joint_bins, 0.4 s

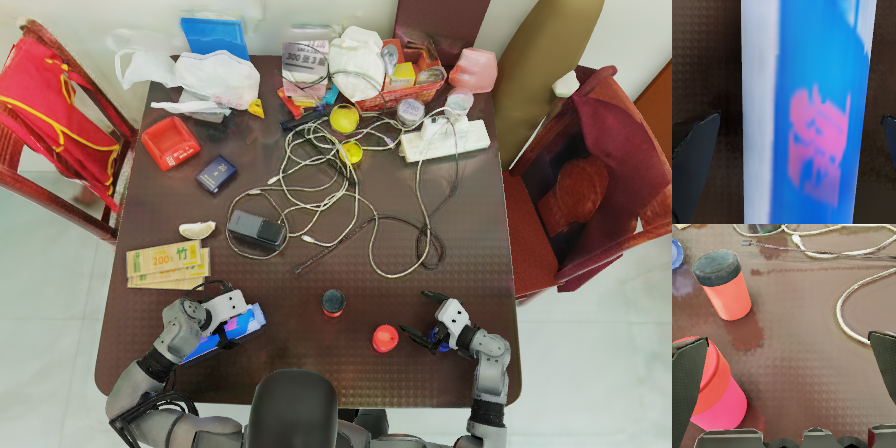R joints -10 -49 -17 -3 33 22 72, 268 -195 109, 47 80 -36, 83 -55 -13, 81. L joints -32 75 -20 -22 -21 63 -66, 224 197 37, 4 -36 -93, -88 -46 14, 80. Camera 76 -40 1108, 35 2 -94, 6 -100 0

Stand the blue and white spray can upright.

128 128 128 128 128 128 128 255 131 126 129 130 128 125 129 221
